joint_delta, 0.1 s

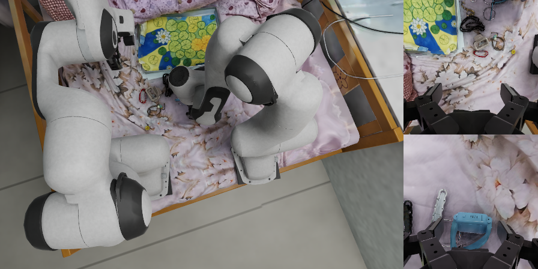R joints 3 10 34 -165 -38 162 143, 206 -18 38, -5 -16 -99, -92 40 -1, 78. L joints 0 -40 0 -153 1 113 46, 335 220 339, -1 2 -100, -100 3 1, 85. Camera -102 9 1214, 15 -2 -99, -14 -99 0

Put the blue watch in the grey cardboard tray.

R503508496504501501499501
